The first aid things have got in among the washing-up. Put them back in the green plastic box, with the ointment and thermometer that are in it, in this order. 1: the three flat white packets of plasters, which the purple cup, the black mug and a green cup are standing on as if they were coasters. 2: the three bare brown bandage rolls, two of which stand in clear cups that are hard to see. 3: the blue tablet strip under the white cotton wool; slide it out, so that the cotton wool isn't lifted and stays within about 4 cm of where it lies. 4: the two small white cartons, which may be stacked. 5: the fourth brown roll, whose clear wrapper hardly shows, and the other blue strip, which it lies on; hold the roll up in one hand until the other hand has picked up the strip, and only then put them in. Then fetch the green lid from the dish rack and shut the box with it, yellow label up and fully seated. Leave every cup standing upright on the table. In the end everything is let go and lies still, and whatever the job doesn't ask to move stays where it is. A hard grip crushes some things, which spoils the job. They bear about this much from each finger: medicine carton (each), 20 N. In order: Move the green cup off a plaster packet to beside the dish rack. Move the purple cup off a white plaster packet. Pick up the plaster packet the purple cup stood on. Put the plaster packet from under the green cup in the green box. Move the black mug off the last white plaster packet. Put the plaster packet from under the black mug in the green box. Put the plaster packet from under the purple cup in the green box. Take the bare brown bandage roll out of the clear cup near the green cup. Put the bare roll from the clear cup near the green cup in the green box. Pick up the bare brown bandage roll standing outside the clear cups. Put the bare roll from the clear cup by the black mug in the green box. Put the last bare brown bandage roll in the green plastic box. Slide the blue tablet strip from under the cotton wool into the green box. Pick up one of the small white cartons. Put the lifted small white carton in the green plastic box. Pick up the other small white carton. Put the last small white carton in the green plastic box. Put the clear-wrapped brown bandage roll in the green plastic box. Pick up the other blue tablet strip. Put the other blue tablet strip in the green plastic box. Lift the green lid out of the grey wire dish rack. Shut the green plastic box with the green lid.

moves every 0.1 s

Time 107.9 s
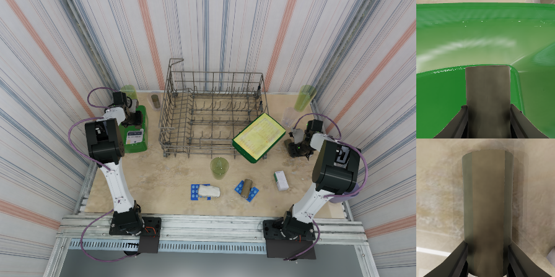C557 R603735377494595532599501515029 L410730423510587548599488502038

R499505498 L505509501500500497511
R499505498 L505509500499500497500
R499505498 L505509499499500497500
R499505498 L505509499499500497500
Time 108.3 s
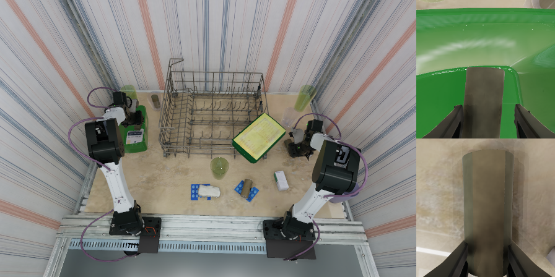C557 R603735377494595532599501515029 L410730423510587548599488502043

R500490495500499500504 L505509499499500497500
R501475492 L505509499499500497500
R502459488503499501490 L506496497499500497500
R503443487506499501490 L506482495
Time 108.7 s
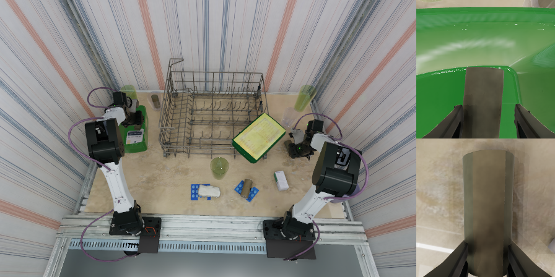C557 R602731374494595531599501516029 L410730423511587548599487502043

R504443492512498502504 L505468493
R504451495516498504500 L505453491
R502462496517497505500 L504438492
R498475495513497505490 L503438495504500499500
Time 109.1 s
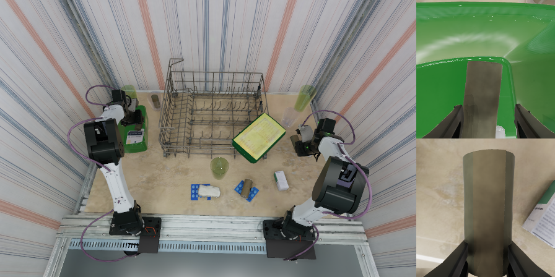C557 R604719372493590542599500517029 L411725421512589544599486502043

R497476498515496505490 L504434497505500500500
R499472502519495505504 L506435497504500500500
R501466502522495505500 L507434496
R501468504519496503500 L507445495
